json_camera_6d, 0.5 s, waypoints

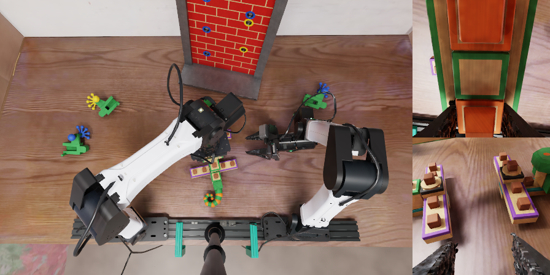R 145 26 847, -93 9 37, 4 -94 35, 43. L 14 42 733, 9 31 95, 97 -24 -2, 30. Camera 873, -1 -34 -94
{"right": {"position": [0.145, 0.026, 0.847], "rotation": [-0.375, -0.336, -0.864, 0.041, -0.937, 0.346], "gripper": 0.043}, "left": {"position": [0.014, 0.042, 0.733], "rotation": [-0.221, -0.921, 0.320, 0.971, -0.238, -0.016], "gripper": 0.030}}

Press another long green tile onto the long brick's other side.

{"right": {"position": [0.145, 0.023, 0.843], "rotation": [-0.353, -0.338, -0.872, 0.043, -0.937, 0.345], "gripper": 0.044}, "left": {"position": [0.012, 0.044, 0.758], "rotation": [-0.295, -0.912, 0.285, 0.955, -0.286, 0.073], "gripper": 0.020}}
